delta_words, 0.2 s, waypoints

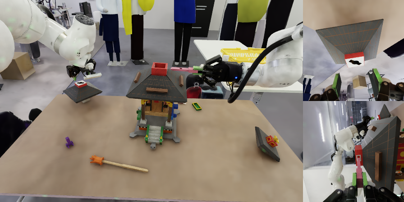R 182 276 611, -99 0 12, 0 100 1, 13. L -366 409 800, -35 87 34, -71 -1 -71, 68. Camera 577, 1 57 82, 100 -2 0

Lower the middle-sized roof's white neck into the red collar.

R right 0 tipaway 0 close 13 L left 3 down 6 away 3 tipaway 0 open 1
